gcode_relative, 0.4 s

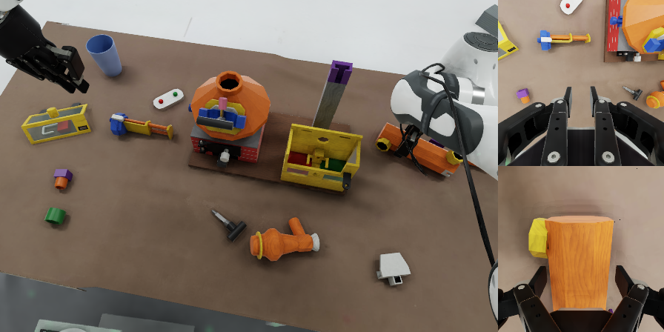R 662 -330 20, -2 0 -100, 93 -37 -2, 84. L 478 392 302, 12 -23 -97, -3 -97 23, 26. Camera 140 4 763, 45 8 -89, 19 -98 1

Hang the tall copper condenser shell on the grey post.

T1 G91 G1 X0.0 Y-0.1 Z-0.5 A0.0 B0.0 C0.0 S83.8
T2 G91 G1 X0.0 Y0.0 Z0.0 A0.0 B0.0 C0.0 S26.6
